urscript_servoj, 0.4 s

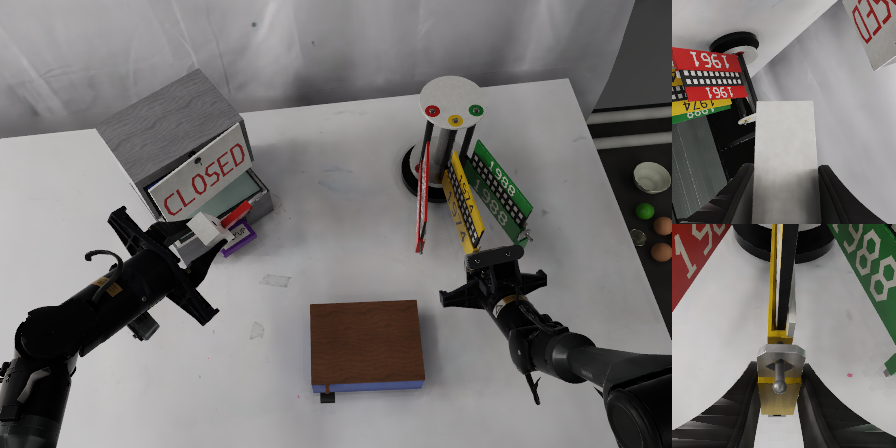R joints 11 98 -26 8 -28 -4, 367 -245 69, 80 8 -60, 10 -100 0, 20. L joints -2 72 -56 -65 39 -82, 346 146 310, 69 -60 -41, 73 59 35, 34. Camera 3 7 944, 47 -3 -88, -11 -99 -2
servoj([0.1961, 1.7045, -0.4509, 0.1357, -0.4963, -0.0756]) # right
rq_move(205) # right
servoj([-0.0335, 1.2594, -0.9752, -1.1408, 0.6815, -1.4284]) # left
rq_move(168) # left

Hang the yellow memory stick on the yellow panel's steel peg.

servoj([0.1970, 1.6938, -0.4450, 0.1389, -0.4904, -0.0783]) # right
rq_move(168) # right
servoj([-0.1843, 1.1919, -0.9395, -1.2718, 0.6871, -1.3762]) # left
rq_move(255) # left
